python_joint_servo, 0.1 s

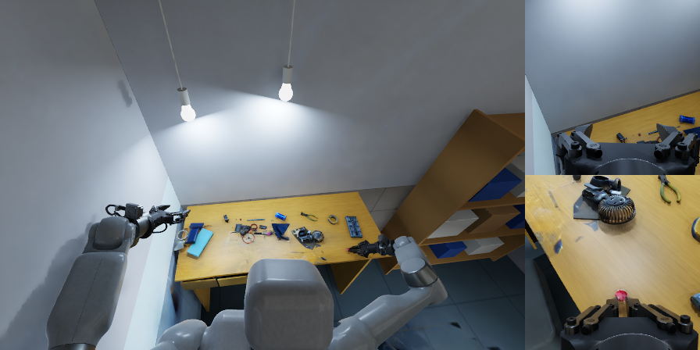R joints 47 29 -139 53 86 26 -63, 502 -496 22, 29 58 -76, 89 -45 -1, 13. L joints 34 74 -6 -115 -136 27 33, 415 334 517, 78 -23 -59, -26 -97 3, 89. Camera -84 11 1212, 70 0 -71, 2 -100 1
right.servo_j([0.827, 0.498, -2.417, 0.921, 1.502, 0.458, -1.108])
right.gripper.move(0.013)
left.servo_j([0.591, 1.295, -0.111, -2.003, -2.368, 0.472, 0.569])
left.gripper.move(0.089)

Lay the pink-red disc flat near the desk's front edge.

right.servo_j([0.793, 0.506, -2.404, 0.906, 1.514, 0.472, -1.102])
right.gripper.move(0.006)
